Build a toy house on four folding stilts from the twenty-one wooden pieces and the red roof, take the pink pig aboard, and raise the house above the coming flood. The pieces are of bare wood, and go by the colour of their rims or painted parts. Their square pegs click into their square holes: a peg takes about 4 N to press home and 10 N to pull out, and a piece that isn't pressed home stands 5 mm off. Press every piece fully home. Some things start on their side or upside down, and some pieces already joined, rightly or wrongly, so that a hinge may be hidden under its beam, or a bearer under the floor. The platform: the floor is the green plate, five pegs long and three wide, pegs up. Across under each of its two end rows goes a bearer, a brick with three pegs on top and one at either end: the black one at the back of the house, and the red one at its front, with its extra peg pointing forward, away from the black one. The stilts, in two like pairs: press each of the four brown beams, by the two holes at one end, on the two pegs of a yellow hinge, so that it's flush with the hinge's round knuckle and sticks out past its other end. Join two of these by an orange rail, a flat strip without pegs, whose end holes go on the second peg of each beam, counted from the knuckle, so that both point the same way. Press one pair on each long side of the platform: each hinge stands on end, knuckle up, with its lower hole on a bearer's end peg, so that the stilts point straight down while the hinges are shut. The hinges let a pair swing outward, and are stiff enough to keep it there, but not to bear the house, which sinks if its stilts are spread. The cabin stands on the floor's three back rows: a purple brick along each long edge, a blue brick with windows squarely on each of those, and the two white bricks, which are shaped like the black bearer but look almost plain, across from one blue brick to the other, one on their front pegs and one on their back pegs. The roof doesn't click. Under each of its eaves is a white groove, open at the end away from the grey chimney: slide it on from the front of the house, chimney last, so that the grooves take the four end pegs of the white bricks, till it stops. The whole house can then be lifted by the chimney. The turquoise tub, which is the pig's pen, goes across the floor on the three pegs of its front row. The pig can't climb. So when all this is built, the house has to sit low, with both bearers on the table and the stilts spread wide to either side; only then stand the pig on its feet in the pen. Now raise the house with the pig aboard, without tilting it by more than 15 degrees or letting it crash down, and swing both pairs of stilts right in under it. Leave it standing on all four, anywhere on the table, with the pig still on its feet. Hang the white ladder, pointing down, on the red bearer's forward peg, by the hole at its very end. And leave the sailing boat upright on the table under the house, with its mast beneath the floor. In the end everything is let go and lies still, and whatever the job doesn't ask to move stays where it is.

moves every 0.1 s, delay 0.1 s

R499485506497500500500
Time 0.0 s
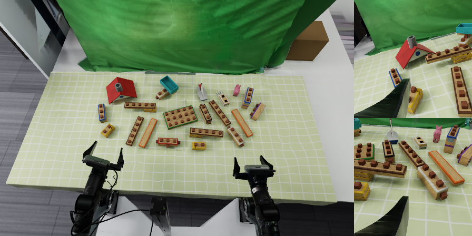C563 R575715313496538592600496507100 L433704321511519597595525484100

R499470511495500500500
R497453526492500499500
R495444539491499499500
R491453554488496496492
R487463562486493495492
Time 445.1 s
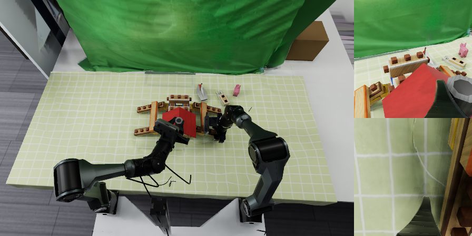C563 R548742350484599500502500600056 L504692345539527588591500460032

hold
hold
hold
hold
R499500500501500500460
R499500500501500500460
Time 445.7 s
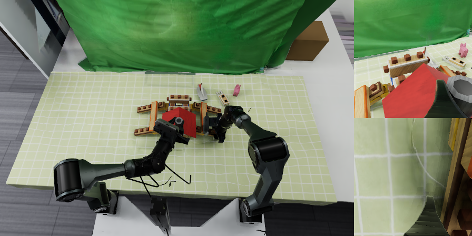C563 R547743350484599501502500600043 L504692345539527588591500460032

R499499501500500500465
R500499501500500500469
R500499501500500500469
R500499501500500500469
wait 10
L499499502
L499499504
L499499507
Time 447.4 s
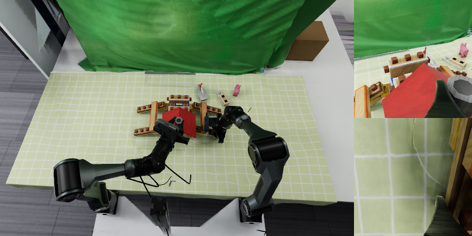C563 R547743350484599501502500600031 L504693345539527588592500460032

L500498508501500501490
L501498506
L502497506
L502496507
L501495509
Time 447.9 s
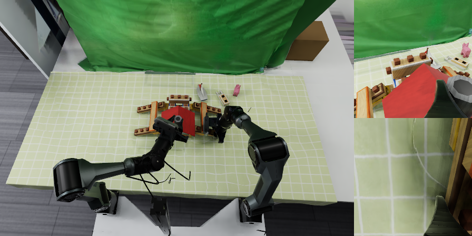C563 R547743350484599500502500600031 L503693347539527588592500460032

L501495510
L501496508
L501497509502499500490
L501496510
L500496511503499500490
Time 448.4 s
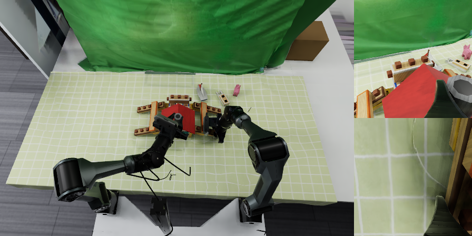C563 R547743350484599500502500600031 L503692350539527588592500460032

L499496512
L499496512
L499496512
L499496513
L498496514
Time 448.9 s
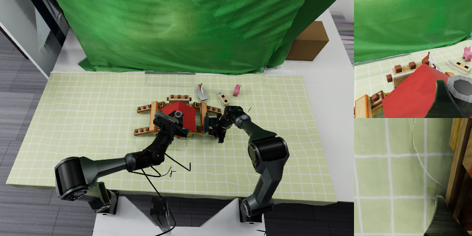C563 R547743350484599500502500600031 L504692352539526588591500459032

L498495513
L499495513
L499495513
L498495513
L498495513
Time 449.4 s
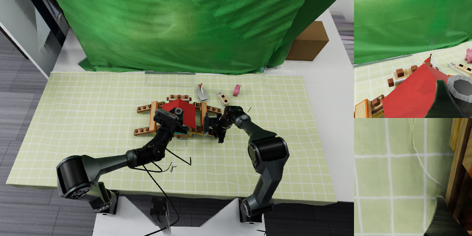C563 R547743350484599500502500600031 L504692356539526588591499459032

L498495513
L499495513
L499495513502498501490
L498495514
L498495513
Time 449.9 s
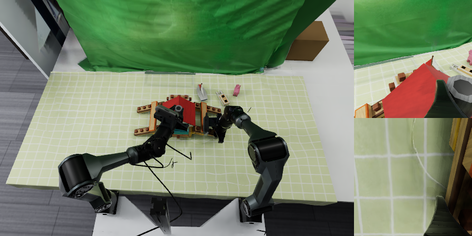C563 R547743350484599500502500600031 L504692359539527588592499460032

L498495513
L498495513503498501490
L498495512503498500490
L497494513503498500490
L496493513503497500490
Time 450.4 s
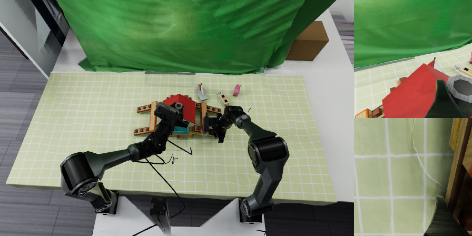C563 R547743350484599500502500600031 L504692362539526588592500460032

L496493513504497500490
L495493514504497500490
L495492515504497500490
L495491515504497500490
L495492512504498501490
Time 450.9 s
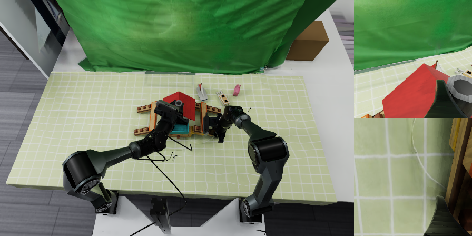C563 R547743350484599500502500600031 L504692365538525589592500460032

L495492513503498501490
L495491514503498501490
L495491516503497501490
L495492513504497501490
L495491513504498501490
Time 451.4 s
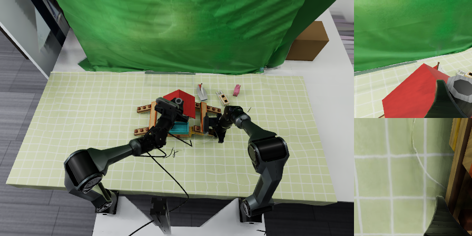C563 R547743350484599500502500600031 L504692368538526589592500460032

L495491514504498501490
L495491515504497500490
L494490515504497500490
L493489515504497500490
L494489513504497500490
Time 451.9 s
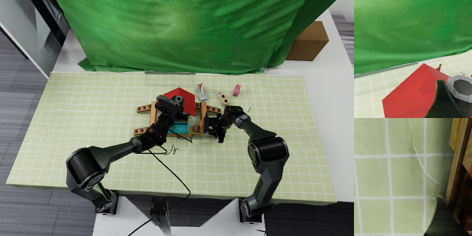C563 R547743350484599501502500600031 L504692371539525589592500460032

L496492510503498500490
L498494507502498500490
L499496506500499500490
L497493507502498500490
L495491508503497500490
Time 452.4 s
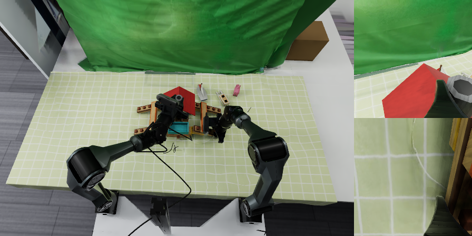C563 R547743350484599501502500600031 L504692372539526589592500460032

L493489509505496500490
L493489509505496500490
L495491507503497500490
L497494506502498500490
L499495504501499500490
L500497503500499500490
L500497503
L500497503
L500497503
